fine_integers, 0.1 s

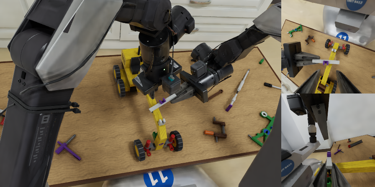R 285 -42 466, -34 91 -24, 92 26 -31, 9. L 278 16 522, 1 -23 -97, -40 89 -22, 35. Camera -39 181 992, 54 -20 -81, -19 -97 12
28513,-4165,46604,-12871,-13364,-6297,909,27754,1562,52190,6338,-30130,3569,3506

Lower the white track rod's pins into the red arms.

28511,-4164,46589,-12861,-13378,-6308,0,27468,773,51658,5682,-30469,3669,3590
